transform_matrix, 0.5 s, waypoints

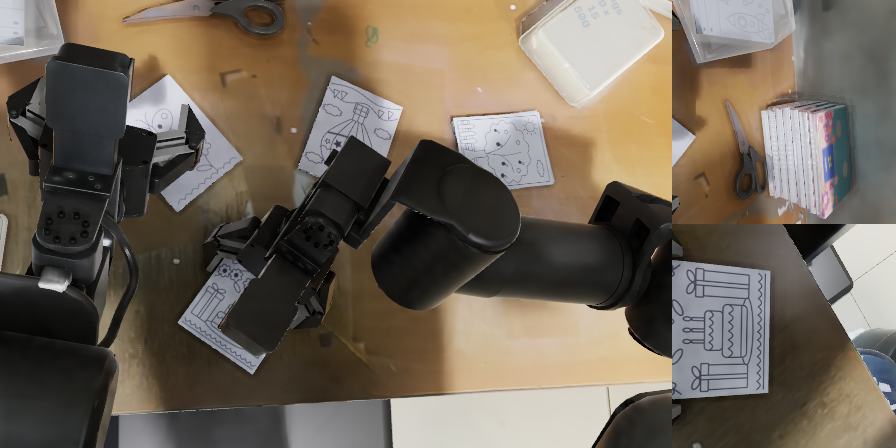R 198 92 -3, -30 22 -93, 59 81 0, 98. L 363 225 132, 81 -12 -57, -15 -99 0, 107. Camera 147 200 706, 17 -27 -95, -4 -96 27
right matrix: -0.749 0.590 -0.303 0.198 0.546 0.808 0.222 0.092 0.376 0.001 -0.927 -0.003; gripper: 0.098
left matrix: 0.563 -0.145 0.814 0.363 -0.082 -0.989 -0.120 0.225 0.823 0.001 -0.569 0.132; gripper: 0.107

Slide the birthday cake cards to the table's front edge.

right matrix: -0.748 0.590 -0.304 0.199 0.545 0.808 0.224 0.091 0.378 0.002 -0.926 0.000; gripper: 0.088
